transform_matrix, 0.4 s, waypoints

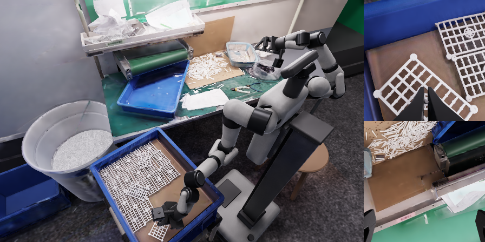R 278 -251 403, 79 0 -61, 29 88 37, 89. L 38 614 57, 28 64 -71, 92 -39 1, 3. Camera -212 714 983, 50 -43 -75, -65 -76 0
right matrix: -0.541 0.288 0.790 0.278 0.468 0.884 -0.002 -0.251 -0.699 0.369 -0.613 0.403; gripper: 0.089
left matrix: 0.271 0.920 0.285 0.038 0.657 -0.392 0.643 0.614 0.703 0.013 -0.711 0.057; gripper: 0.003

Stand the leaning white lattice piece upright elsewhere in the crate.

left matrix: 0.267 0.921 0.284 0.036 0.665 -0.389 0.638 0.614 0.698 0.019 -0.716 0.041; gripper: 0.000
